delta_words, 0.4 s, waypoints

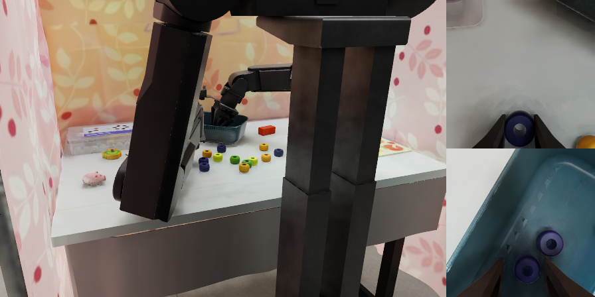R -25 353 1153, -45 89 -8, -19 -1 98, 38. L -113 375 1000, -14 82 55, 96 -1 27, 26. Camera 391, 0 34 94, 100 -1 0

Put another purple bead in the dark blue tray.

R right 45 up 63 near 16 tipnear 1 cw 9 tipleft 5 open 1 L right 6 up 57 away 23 tipaway 5 cw 6 tipleft 1 close 14
